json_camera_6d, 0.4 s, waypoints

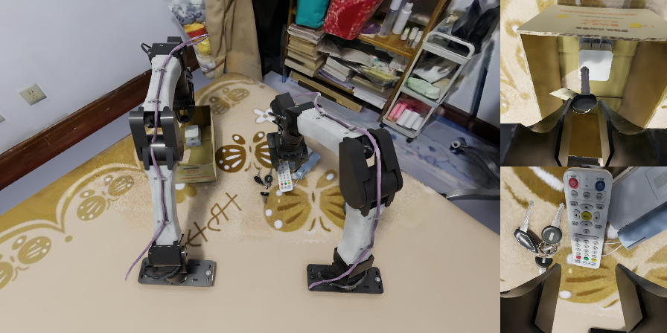R 115 -4 918, -5 35 94, 99 -11 9, 61. L -215 -161 940, -6 37 93, 99 -9 10, 28. Camera 846, 1 -55 -83
{"right": {"position": [0.115, -0.004, 0.918], "rotation": [-0.136, -0.930, 0.341, 0.990, -0.111, 0.091], "gripper": 0.061}, "left": {"position": [-0.215, -0.161, 0.940], "rotation": [-0.120, -0.926, 0.357, 0.991, -0.088, 0.103], "gripper": 0.028}}

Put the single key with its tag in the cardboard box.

{"right": {"position": [0.114, -0.007, 0.920], "rotation": [-0.135, -0.932, 0.336, 0.990, -0.112, 0.087], "gripper": 0.061}, "left": {"position": [-0.205, -0.174, 0.925], "rotation": [-0.107, -0.947, 0.302, 0.993, -0.087, 0.080], "gripper": 0.000}}
